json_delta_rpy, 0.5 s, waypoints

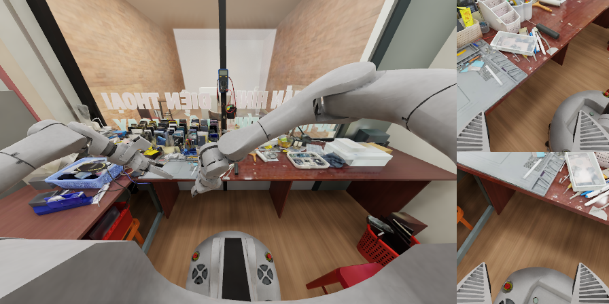R 223 140 129, 45 21 -86, 43 -90 0, 119. L 288 351 199, 44 -47 -76, -73 -69 0, 119. Base. Camera -235 25 618, 87 0 -50, 1 -100 0

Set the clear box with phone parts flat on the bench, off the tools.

{"right": {"rotation": {"roll": -0.1, "pitch": 0.0, "yaw": 0.1}}, "left": {"position": {"x": -0.3, "y": -0.2, "z": -0.3}}, "base": {"forward": 23.7, "left": -6.4, "turn_left": 0.3}}
